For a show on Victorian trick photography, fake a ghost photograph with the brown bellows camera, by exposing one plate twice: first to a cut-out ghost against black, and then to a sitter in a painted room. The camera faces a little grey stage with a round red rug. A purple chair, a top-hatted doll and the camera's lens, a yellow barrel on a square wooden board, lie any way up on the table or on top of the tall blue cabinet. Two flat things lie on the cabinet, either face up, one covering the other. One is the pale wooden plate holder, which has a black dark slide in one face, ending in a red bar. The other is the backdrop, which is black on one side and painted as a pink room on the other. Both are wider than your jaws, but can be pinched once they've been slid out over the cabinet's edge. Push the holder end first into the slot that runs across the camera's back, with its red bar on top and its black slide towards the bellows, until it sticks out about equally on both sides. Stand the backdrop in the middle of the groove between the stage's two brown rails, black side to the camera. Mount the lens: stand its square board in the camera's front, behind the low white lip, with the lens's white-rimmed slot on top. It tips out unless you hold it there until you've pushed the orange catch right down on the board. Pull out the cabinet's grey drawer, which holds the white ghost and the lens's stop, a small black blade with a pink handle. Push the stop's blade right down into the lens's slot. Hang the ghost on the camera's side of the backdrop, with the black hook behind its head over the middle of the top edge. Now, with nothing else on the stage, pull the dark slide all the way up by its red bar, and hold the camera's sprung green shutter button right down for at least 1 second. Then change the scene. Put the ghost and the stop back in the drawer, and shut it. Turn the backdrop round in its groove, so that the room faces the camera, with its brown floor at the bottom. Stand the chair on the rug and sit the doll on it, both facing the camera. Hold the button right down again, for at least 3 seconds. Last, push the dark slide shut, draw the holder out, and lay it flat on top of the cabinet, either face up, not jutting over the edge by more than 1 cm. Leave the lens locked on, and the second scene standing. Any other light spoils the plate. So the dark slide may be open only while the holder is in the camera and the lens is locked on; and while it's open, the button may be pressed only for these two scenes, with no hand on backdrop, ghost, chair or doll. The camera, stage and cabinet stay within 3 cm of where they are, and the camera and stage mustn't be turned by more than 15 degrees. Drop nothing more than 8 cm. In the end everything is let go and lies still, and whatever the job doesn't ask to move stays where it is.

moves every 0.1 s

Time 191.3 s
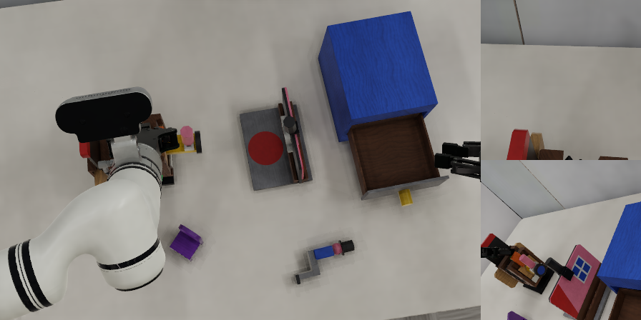C575 R564689303415547525552562559030e617630237 L466698315492582557599500515000e424628248

hold
hold
hold
hold
hold
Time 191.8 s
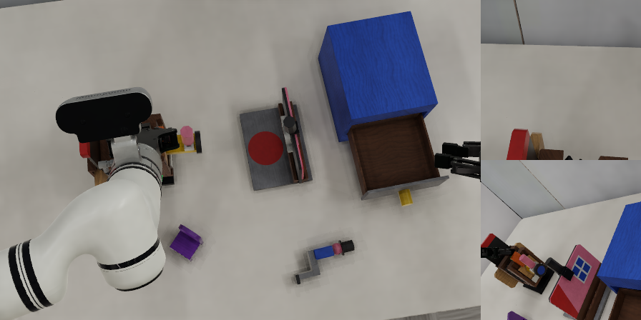C575 R564689303415547525552562559030e617630237 L466698315492582557599500515000e424628248

hold
hold
hold
hold
